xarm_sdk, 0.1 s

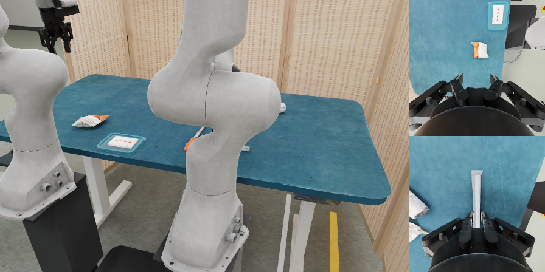R 344 -156 24, 0 1 -100, -98 -21 0, 20. L 363 449 273, 0 0 -100, -100 -5 0, 69. Camera -536 -428 576, 82 30 -50, 34 -94 0
right.set_servo_cartesian([344.1, -155.8, 23.6, -179.8, 0.4, -78.1])
right.set_gripper_position(199)
left.set_servo_cartesian([363.2, 448.8, 273.5, -179.8, -0.1, -87.3])
left.set_gripper_position(695)

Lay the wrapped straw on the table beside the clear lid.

right.set_servo_cartesian([345.1, -155.4, 22.6, -180.3, 0.1, -78.0])
right.set_gripper_position(108)
left.set_servo_cartesian([363.2, 448.7, 273.2, -179.8, -0.1, -87.3])
